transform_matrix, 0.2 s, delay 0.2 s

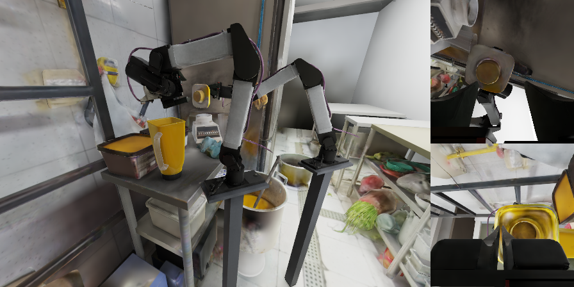R 339 246 913, 35 93 13, -11 18 -98, 4. L 283 337 907, 86 -48 -19, 29 15 94, 77. Camera -411 456 929, 88 -32 -36, -34 -94 0
right matrix: 0.930 -0.110 0.351 0.339 -0.329 0.180 0.927 0.246 -0.165 -0.978 0.131 0.913; gripper: 0.004
left matrix: 0.422 0.292 0.858 0.283 0.865 0.153 -0.477 0.337 -0.271 0.944 -0.188 0.907; gripper: 0.077

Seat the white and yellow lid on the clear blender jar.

right matrix: 0.928 -0.113 0.354 0.338 -0.332 0.175 0.927 0.246 -0.167 -0.978 0.125 0.912; gripper: 0.000
left matrix: 0.355 0.372 0.858 0.287 0.877 0.186 -0.444 0.347 -0.325 0.909 -0.260 0.885; gripper: 0.078
